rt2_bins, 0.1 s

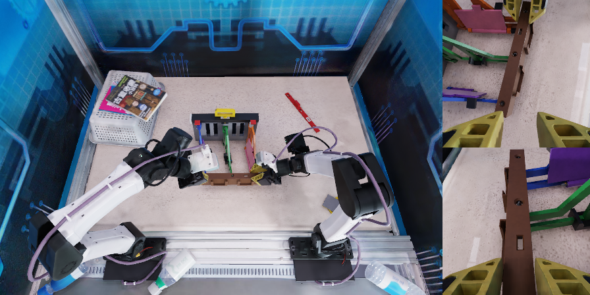R 240 -98 74, -3 88 -48, 100 1 -5, 23. L 196 74 202, 22 -56 -80, -97 -23 -11, 25. Camera -151 12 970, 49 1 -87, 0 -100 -1

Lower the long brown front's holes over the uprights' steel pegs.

0 128 128 127 128 127 128 230 128 128 128 128 128 128 188
